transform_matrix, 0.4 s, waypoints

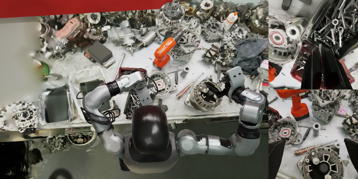R 246 -274 285, 72 33 -61, 40 -92 -3, 82. L 250 20 117, -3 -12 -99, -34 94 -10, 3. Camera 1 59 958, 30 -1 -95, -3 -100 0
right matrix: 0.571 0.397 0.719 0.246 0.218 -0.917 0.333 -0.274 0.792 -0.033 -0.610 0.285; gripper: 0.082
left matrix: -0.940 -0.340 -0.029 0.250 -0.334 0.935 -0.116 0.020 0.067 -0.099 -0.993 0.117; gripper: 0.003

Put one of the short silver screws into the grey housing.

right matrix: 0.571 0.398 0.719 0.246 0.219 -0.917 0.334 -0.274 0.792 -0.033 -0.610 0.285
left matrix: -0.872 -0.476 0.116 0.321 -0.489 0.854 -0.175 -0.058 -0.016 -0.209 -0.978 0.097; gripper: 0.000
